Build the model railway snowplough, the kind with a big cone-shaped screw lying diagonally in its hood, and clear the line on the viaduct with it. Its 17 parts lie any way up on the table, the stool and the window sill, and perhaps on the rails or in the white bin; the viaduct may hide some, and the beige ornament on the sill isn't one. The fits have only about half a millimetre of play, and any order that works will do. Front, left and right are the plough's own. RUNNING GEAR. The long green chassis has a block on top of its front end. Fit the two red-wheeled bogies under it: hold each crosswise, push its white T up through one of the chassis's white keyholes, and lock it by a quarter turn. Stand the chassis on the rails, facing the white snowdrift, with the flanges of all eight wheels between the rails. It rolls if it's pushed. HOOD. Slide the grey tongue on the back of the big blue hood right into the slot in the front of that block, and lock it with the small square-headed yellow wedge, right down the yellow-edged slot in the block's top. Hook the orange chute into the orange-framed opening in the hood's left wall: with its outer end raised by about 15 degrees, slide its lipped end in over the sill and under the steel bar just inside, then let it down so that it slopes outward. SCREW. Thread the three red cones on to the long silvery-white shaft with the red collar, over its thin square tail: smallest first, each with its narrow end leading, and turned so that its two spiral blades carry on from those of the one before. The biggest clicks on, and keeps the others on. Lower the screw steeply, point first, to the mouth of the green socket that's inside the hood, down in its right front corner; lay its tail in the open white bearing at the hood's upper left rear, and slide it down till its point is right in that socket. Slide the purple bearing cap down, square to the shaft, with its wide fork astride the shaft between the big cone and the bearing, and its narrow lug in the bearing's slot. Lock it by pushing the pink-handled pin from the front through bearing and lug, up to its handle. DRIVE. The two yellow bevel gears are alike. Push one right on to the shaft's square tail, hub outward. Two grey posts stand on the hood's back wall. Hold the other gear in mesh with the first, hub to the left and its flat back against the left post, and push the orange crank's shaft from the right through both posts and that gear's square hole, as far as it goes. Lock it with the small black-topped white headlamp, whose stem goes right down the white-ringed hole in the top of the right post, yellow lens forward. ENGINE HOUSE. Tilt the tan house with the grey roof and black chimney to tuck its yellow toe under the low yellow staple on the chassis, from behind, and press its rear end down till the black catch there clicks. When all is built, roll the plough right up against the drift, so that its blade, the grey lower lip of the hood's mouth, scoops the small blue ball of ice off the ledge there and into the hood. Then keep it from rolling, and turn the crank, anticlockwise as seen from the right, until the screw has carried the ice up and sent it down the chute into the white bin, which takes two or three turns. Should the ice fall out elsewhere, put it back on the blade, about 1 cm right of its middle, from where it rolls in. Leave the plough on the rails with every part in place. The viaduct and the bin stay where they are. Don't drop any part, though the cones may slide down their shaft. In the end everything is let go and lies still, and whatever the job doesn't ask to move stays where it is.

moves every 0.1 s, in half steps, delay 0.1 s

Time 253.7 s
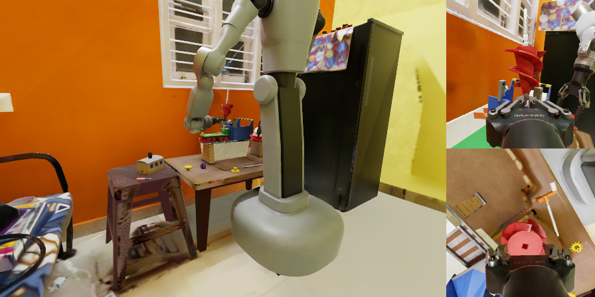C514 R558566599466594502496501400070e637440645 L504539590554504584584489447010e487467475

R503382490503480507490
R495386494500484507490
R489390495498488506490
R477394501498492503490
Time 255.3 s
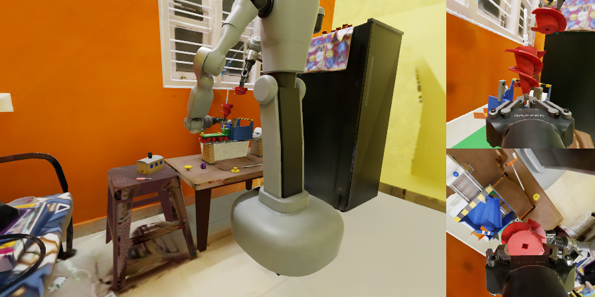C514 R524488604466592479486473405070e627391656 L504539590554504584584489447010e487467475

R419416538490518497490
R439448527492514497490
R453472518496510499490
R475490507497506498490e474464489
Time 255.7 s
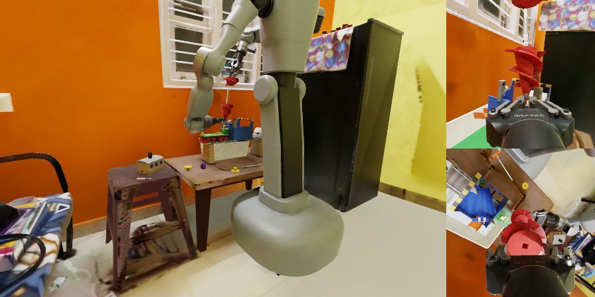C514 R510475609466591475475466409070e618379654 L504539590554504584584489447010e487467475

R486500502e479464488
R495510504
R498516499
R497514498
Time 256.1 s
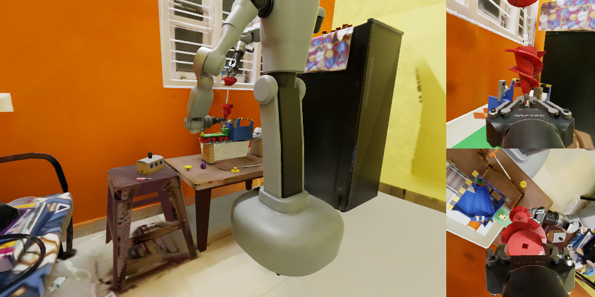C514 R508476609466591475473465410070e613375653 L504539590554504584584489447010e487467475

R498514496e486478492
R498514496e485472490
R500510503
R499504502
